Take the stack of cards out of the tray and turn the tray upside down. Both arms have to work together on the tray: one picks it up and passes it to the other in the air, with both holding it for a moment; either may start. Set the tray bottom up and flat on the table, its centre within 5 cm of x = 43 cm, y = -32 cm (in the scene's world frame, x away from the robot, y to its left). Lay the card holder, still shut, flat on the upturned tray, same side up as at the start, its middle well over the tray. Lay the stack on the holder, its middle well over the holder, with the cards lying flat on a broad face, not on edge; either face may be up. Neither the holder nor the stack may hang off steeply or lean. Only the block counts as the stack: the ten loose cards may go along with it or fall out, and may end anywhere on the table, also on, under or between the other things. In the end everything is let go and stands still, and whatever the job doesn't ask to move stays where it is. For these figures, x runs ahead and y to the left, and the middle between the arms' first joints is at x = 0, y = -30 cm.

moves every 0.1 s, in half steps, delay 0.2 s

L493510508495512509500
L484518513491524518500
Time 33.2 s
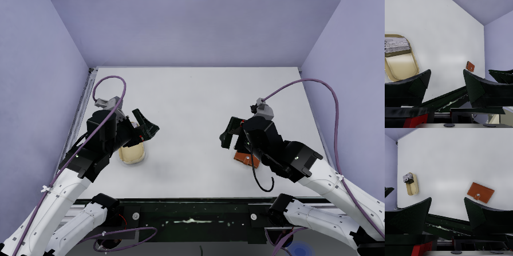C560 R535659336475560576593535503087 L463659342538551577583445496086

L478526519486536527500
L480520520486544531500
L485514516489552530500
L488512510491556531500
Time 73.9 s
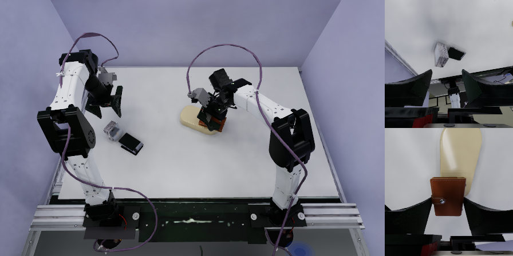C560 R518693373460590514534501594080 L420678368516599502599484506079

R474492531 L503500510489412496500
R477494528 L502500507491424496500
R487494517501500496490 L500502506493444497500
R491494514 L498500506494446498500
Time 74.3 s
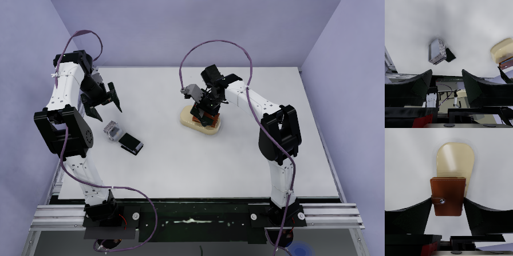C560 R512694377460591513534501594080 L420677369517599502586484548079

R491492514 L497498507496446499500
R487490518 L496498505496442499500
R486492520 L494494504496440499500
R487492518501500498490 L493488508500440500500
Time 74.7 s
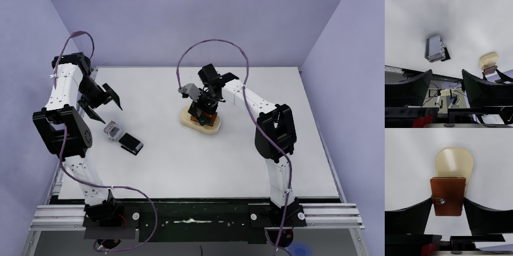C560 R510694379460591513533502594080 L421679369518598499570487570079

R490492515 L494482511504450501500
R496492511 L494480511507466505500
R498492506 L494478511509482504500
R500490504 L495482509511492504500
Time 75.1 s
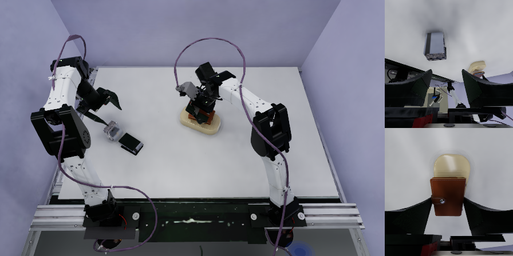C560 R509695381460591513533502594080 L420680369519598499550491586079

R499488504 L493482508511496504500
R498488506 L493484506511498506500
R498488506 L493482506511500506500
R500490506 L492484505511502506500
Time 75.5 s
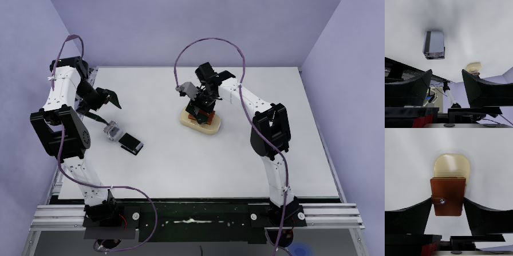C560 R509695380461591512533502594080 L421680370520598500547491588079

R501496503 L492490504507502505500
L493498502
L494506500
L496508499
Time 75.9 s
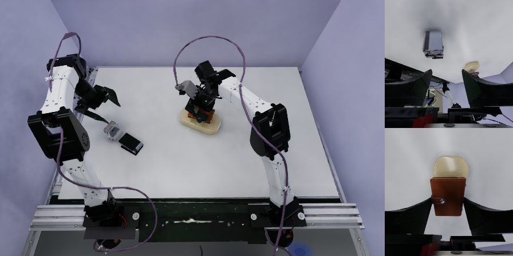C560 R508693381461591513533501594080 L420677370518598504546487588079

L498508499
L498506499
L498506499
L498506499
L498506499
L500504500
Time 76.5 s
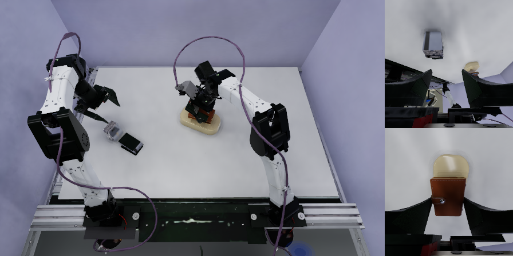C560 R509694381461591513533501594080 L420677370518598504547487588079

L500504500
L500504500
L500504500
L500504500
hold
L500504500
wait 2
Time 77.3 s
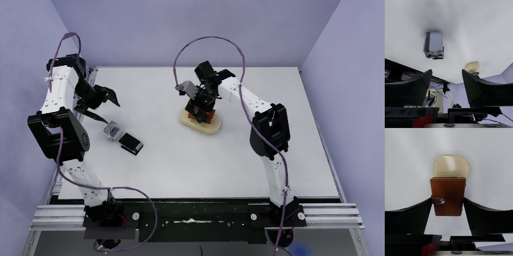C560 R509694381461591513533501594080 L420677370518598504547488587079

hold
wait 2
R492504510502506501490 L492508486495498502500
R487510518502514501490 L483516470490498505500
R487524518502514501490 L476528455480496507500
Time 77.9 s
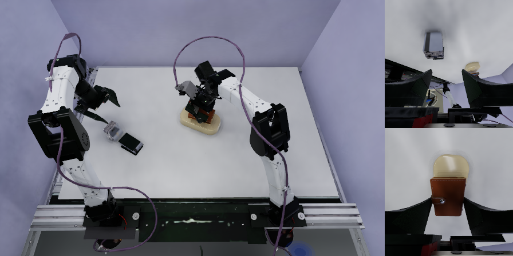C560 R509694381461591513534501594080 L420678370518598504547488587079

R490536515502510501490 L470534444478496509500
R496542511503506499490 L478540457485498507500
R500546506 L487548467490500505500
R504546501 L495552485
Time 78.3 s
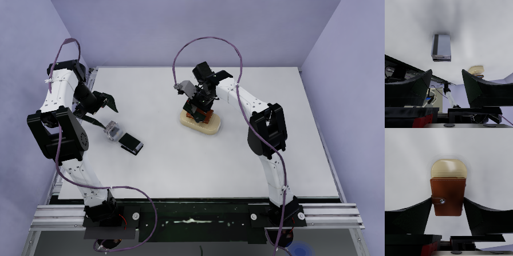C560 R506696383461591516538501592080 L416684364515599494545498589079

R503544499 L497552501
R503532499 L497552507507500505500
R503524499 L498552510507500505500
R503520497500500500514 L498548510507500505500
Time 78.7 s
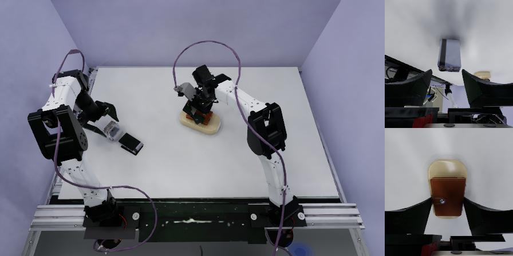C560 R506700384462591516539500592080 L416693361515598490546502589079

R505520498499500497507 L498542510506500502500
R507520494499500497506 L498534510
R507518494 L500528506
R507500494 L501520503502500501462
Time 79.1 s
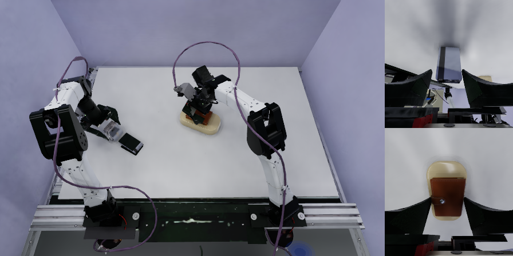C560 R506700384461590517539499592085 L415699362514599492546500589079

R507482494 L503512499500500500462
R507458494 L503506499500500500472
R507436494 L503506497499500502487
R509422493498502499500 L503506497499500502487
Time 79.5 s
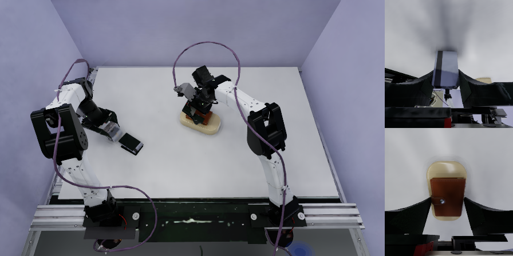C560 R506700384461591517539500592085 L415701363514599493546500589055

R516424487496504499500 L503506497499500502487
R531442469493510495500 L503506497
R543442460493516495500 L504506495
R559440452497524497500 L504480495
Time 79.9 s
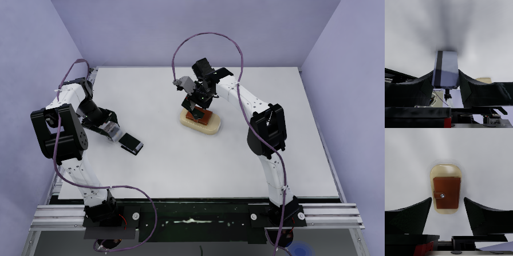C560 R506691384461590518540499592085 L415701363514599493546500589055

R572432446500530500500 L503456497
R577430448504534501500 L510434502
R570432460509534504500 L515414506502502501490
R567442474509534504500 L533420510518510504490
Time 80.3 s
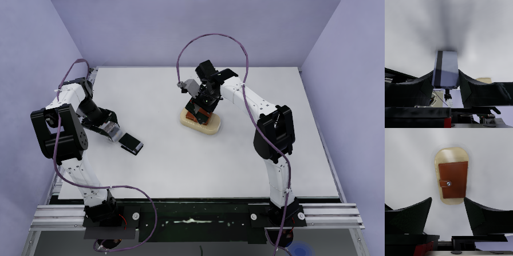C560 R513687374466593516549503587085 L415699362513599493546500589055

R567454476507534503500 L550434508527520508490
R562460478507532503500 L566448506538528512490
R560462476507532503500 L570450518548530514490
R558460477507530503500 L565454531556532515490
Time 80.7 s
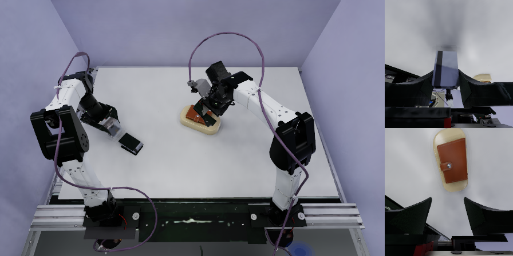C560 R521682369468592522560502580085 L420694363510599498552497586055

R555458480507528503500 L561458542558532515490
R549462484508524501500 L559462548561532514490
R544468486508522501500 L559462552563532515490
R538476489506518500500 L559460554563532515490
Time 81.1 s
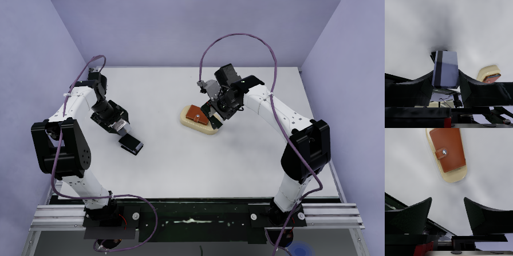C560 R528679365470592526569502572085 L430692363505599516566485574055

R533478491506516500500 L560454557565532516490
R532478495506514500500 L562450562567532514490
R530478494506514500500 L564448562570532513490
R529476496506512502500 L564446562570532513490
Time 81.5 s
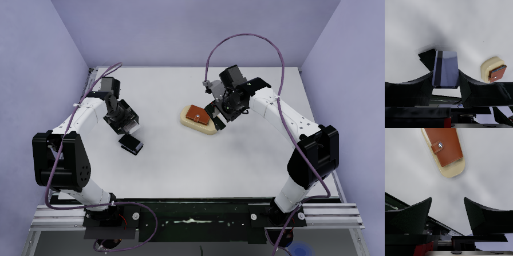C560 R531678362472592528573501568085 L440692365503594534578476558055

R529476496506512502500 L565442565572532512490
R527478497506510500500 L566436570572532512490
R525482496506510500500 L568432570575532511490
R523482496504508500500 L570426571575532511490
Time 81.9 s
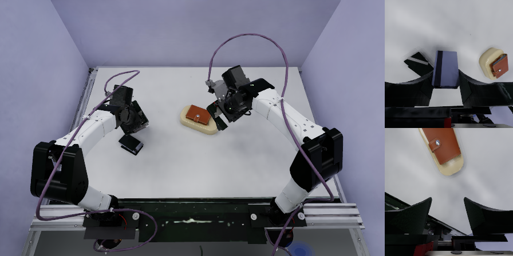C560 R533677362473592529576501566085 L449693366505585552588472538055

R520482497504508500500 L572422570577532510490
R520482499506506500500 L568418568574530507490
R522482500506506500500 L562414568571526503490
R522482500506506500500 L555410565566522501490
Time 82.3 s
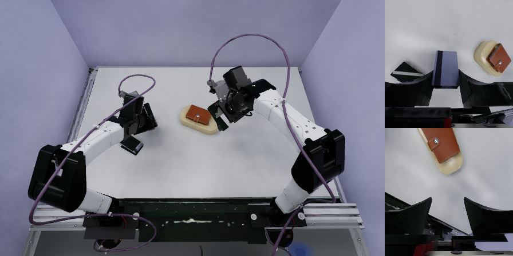C560 R533677361474592529576501565085 L458694369510573567595473515055

R519480501506506500500 L542410559556514498490
R518482503506506500500 L540414553552512498490
R518482503504506500500 L536422546546512496490
R518484503504506500500 L536428541544512497490
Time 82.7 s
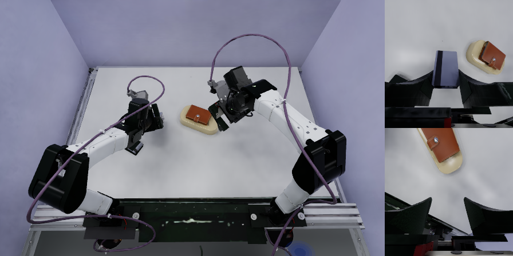C560 R533677361474592530577501564085 L463692373515562577597474502055

R516484502504504500500 L537432537542512496490
R511488500 L540434536540512496490
R505496498 L540436536540512496490
R501504496 L534438534536508494490
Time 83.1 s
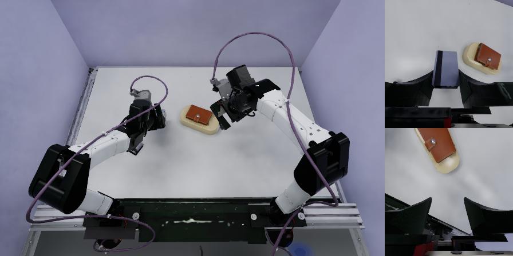C560 R535674362474591533578500562085 L466690375518555581597477494055

R501506496 L529440532533506493490
R501506496 L523440530529504492490
R501506496 L519440529526502493490
R501506496 L518442526524502492490
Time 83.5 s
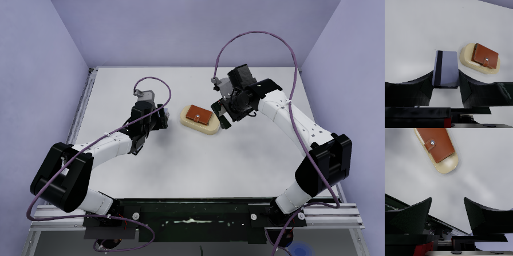C560 R536674362474591534578499562085 L468690376520551583597478490055

R501506496 L518446526522502491490
R501506498 L517448523522502491490
R499504497 L516452521518500492490
L511460517515500493490
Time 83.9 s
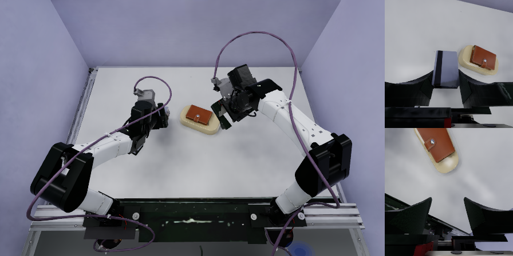C560 R536674361474591533578499562085 L469688377521548585597478488055

L508468514510500495490
L503476510508500496490
L502480507
L500484504
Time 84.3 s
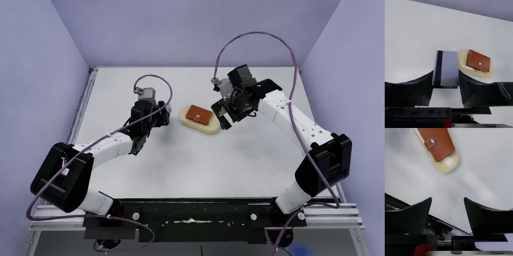C560 R536674361474591533578500562085 L470685378522544587596477487055

L500486504
L500488504
L499490502
L498494499
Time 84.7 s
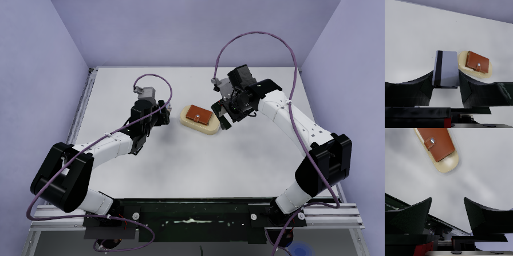C560 R536674361474591533578500562085 L470683379523542588596476486055

hold
L498504499
L499506497
L499508497
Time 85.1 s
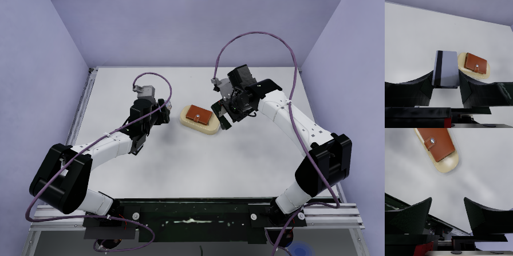C560 R536674361474591533578500562085 L470682379523541588596476486055

L501508498
L501508498
L501508498
L501506498
L499508497
L499508497
L523506502503504503490
L548506507507508505490
L574506513515510506490
L593502520521514506490
L577496522522510504490
L574486525526508504490
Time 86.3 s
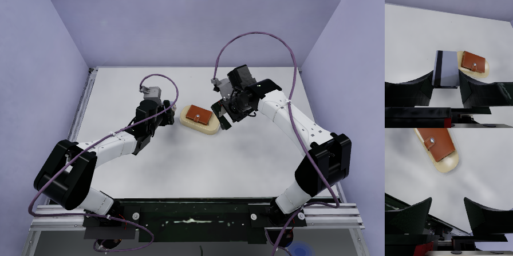C560 R536674361475591532578500562085 L479685379527540587596480479055

L576476531529506502490
L574476530527506502490
L584480527527508502490
L582484526529510502490
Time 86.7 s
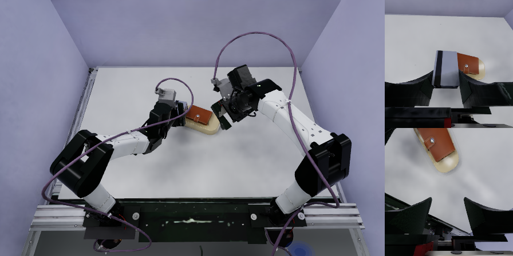C560 R536674361475591532578500562085 L491685381532533589595485472055

L558486522523506502490
L557490519523506502490
L556490517523506502490
L553500518522504500490
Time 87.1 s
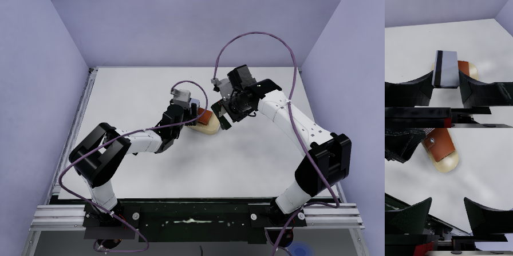C560 R536674361475591532578500562085 L502685383537527589593491465055

L551518513517506500490
L531532507513502499490
L516538508510500497490
L508534507508498495490
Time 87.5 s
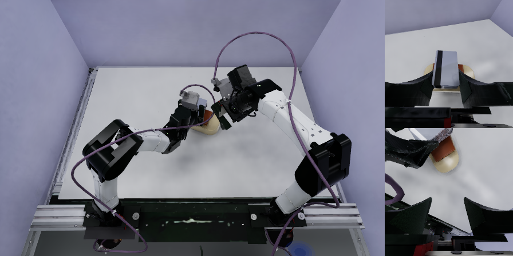C560 R536674361475591532578500562085 L509689385539522589592495461055

L505530504508498495490
L502526501506498496490
L501532498
L498532493
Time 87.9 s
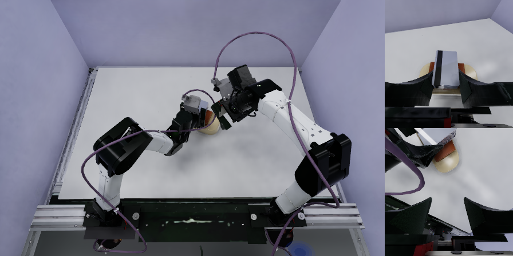C560 R536674361475591532578500562085 L510692386539518590592494461055

L498532493
L497532490497500503527
L497534490497500503527
L497534490496500505524
